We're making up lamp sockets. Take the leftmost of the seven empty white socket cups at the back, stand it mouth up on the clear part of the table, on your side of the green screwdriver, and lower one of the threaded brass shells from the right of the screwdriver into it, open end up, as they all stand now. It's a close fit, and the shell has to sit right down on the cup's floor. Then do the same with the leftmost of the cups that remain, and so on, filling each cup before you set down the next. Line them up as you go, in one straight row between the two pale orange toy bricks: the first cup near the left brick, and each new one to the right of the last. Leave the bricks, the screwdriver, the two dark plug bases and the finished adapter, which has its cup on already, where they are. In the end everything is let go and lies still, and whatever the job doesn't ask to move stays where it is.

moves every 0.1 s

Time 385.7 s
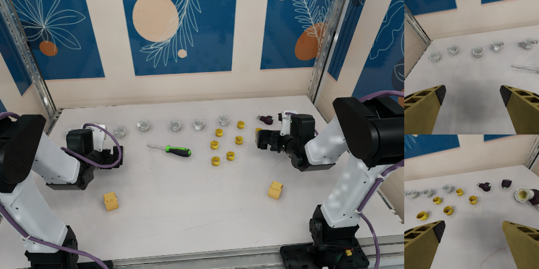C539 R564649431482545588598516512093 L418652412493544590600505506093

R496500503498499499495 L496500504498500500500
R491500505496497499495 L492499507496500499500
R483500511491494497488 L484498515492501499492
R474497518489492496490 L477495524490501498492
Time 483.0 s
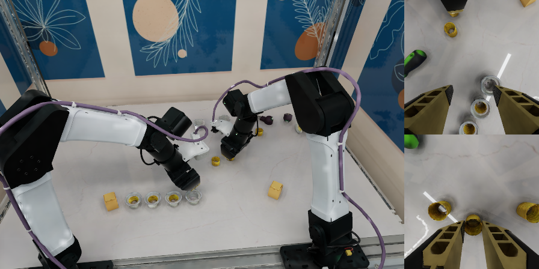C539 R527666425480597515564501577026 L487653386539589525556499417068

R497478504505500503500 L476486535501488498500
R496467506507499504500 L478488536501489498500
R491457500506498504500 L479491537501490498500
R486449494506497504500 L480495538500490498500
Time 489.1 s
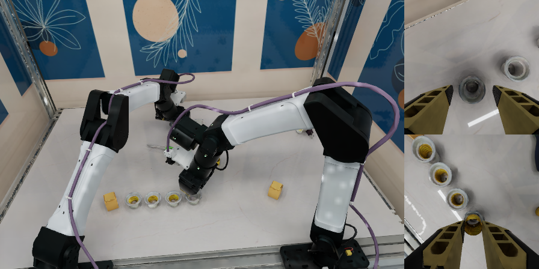C539 R494655380471595515551502586026 L473661461518585549595497470068

R505521497496500493500 L500512499498500501500
R505521497496500493500 L500515498
R505521497497500494500 L500515498
R505519497497500494500 L499510499499500500500
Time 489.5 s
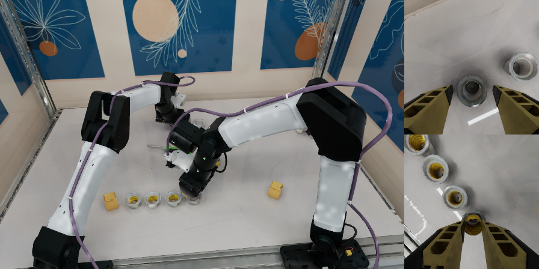C539 R494658380474596513551502586026 L473664461518586547595497470068

R504516497497500495500 L499507500
R504515498497500495500 L500506500
R503514498498500495500 L501506500
R503512498498500496500 L501506500
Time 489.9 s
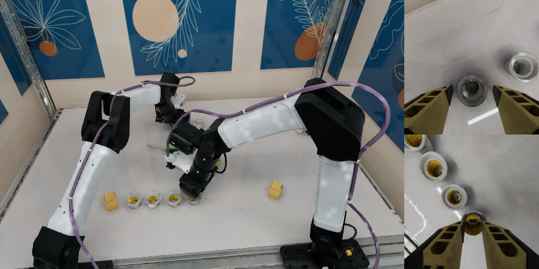C539 R495659380475596513551502586026 L473664461518586547595497470068

R503512498498500496500 L500506500
R503512498498500496500 L501506500
R503510498498500496500 L501505500
R502506499 L501503501
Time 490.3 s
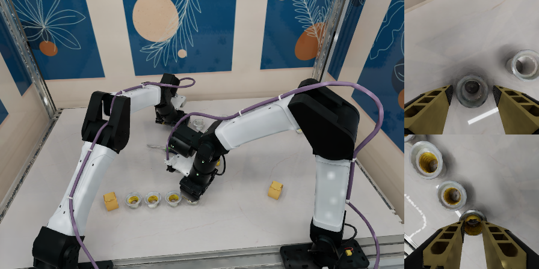C539 R495662379478597511551502586026 L472665460518587546595497470068

hold
hold
R498498501
R498498501
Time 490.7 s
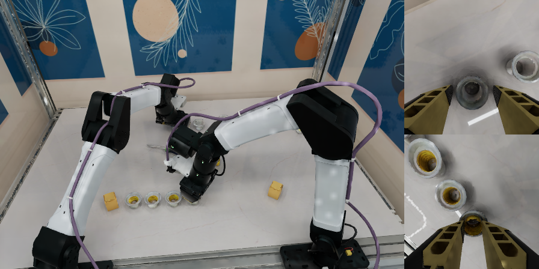C539 R496662379478597511551501586026 L473665461518586547595497470068

R498498501
R498498501
R498498501
R498498501
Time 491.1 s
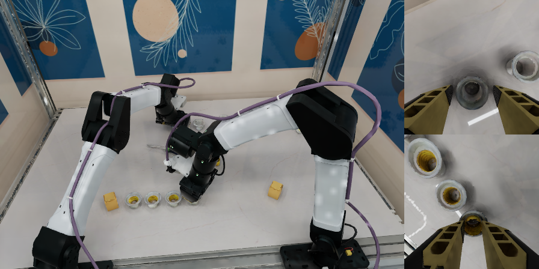C539 R496662379478597511551501586026 L473665461518586547595497470068

R499499501
hold
hold
hold
R500500500500500501514 L500500500499500501475
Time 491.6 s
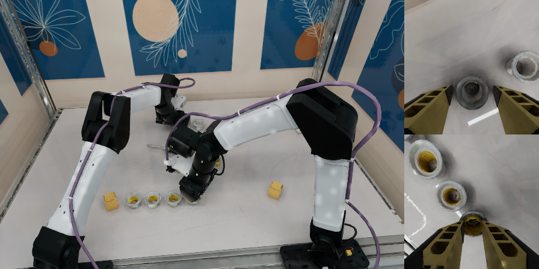C539 R495662379478597511551501586028 L473665461518586547595497470062

R500500500500500501510 L500500500500500501475
R500500500500500500505 L500499500500500500487
R503502498 L500498500
R503502498 L499498500
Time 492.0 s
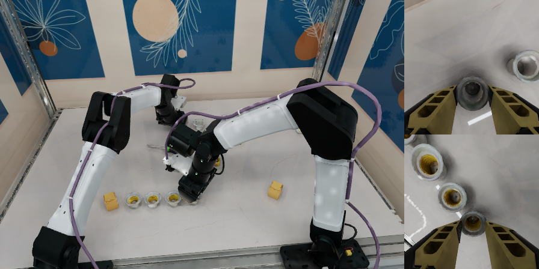C539 R495661380478597512551501586037 L473666461518587547595497470048

R503502498 L500498500
R502496499500500501500 L500492501501500500506
R500491500501500503500 L501486501502500499500
R500480504502501504500 L501474503504500499500
R500469508503503506500 L502461505506500498500
R506467520503505506500 L502448503507503498500
R511467531504507506500 L503435501508505497500
R516473542503508505505 L503426490508509497500
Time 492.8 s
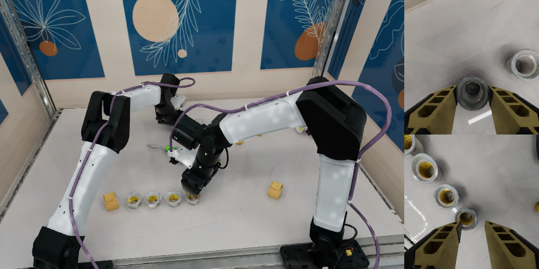C539 R498657384477596514556501583037 L472663460518587547595497469048

R510478531503505504505 L504430492509508497500
R509480529503503504500 L504433482508511497500
R510481531503503504500 L504450470505513498500
R514482538503504505500 L504463459503515499500
